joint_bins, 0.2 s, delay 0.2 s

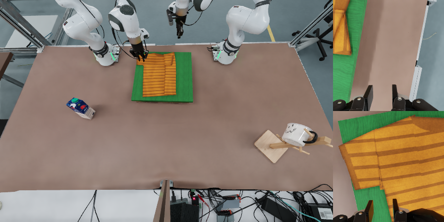R joints 46 -22 26 -161 14 141 -109, 126 -178 154, 1 1 -100, 18 98 2, 32. L joints -32 -36 -74 -148 -43 129 7, -97 108 172, -1 -4 -100, -98 -18 1, 31. Camera 823 28 932, -34 -2 -94, 0 100 -2

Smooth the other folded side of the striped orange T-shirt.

127 131 125 128 126 131 120 92 128 128 128 128 128 128 128 92
